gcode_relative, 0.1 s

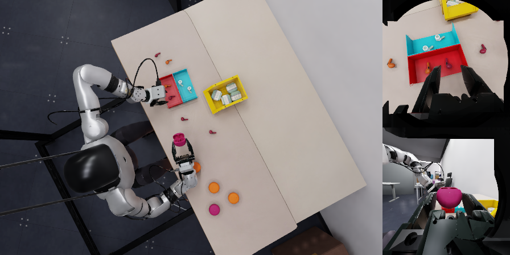R 258 -27 154, 15 95 26, 99 -16 3, 49. L 276 187 60, 67 -17 -72, -28 -96 -4, 40. Camera 290 -60 1077, 3 8 -100, 92 -40 0

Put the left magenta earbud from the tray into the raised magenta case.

T1 G91 G1 X0.0 Y0.0 Z0.0 A0.0 B0.0 C0.0 S6.0
T2 G91 G1 X0.2 Y0.0 Z-2.6 A-0.3 B-0.2 C0.9 S40.0
